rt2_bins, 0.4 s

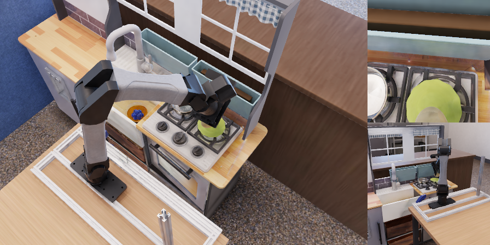R 345 -174 91, 55 8 -83, 11 -99 -3, 41. Camera -163 -485 982, 43 34 -84, 63 -78 0

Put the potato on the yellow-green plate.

0 135 127 112 126 128 127 124
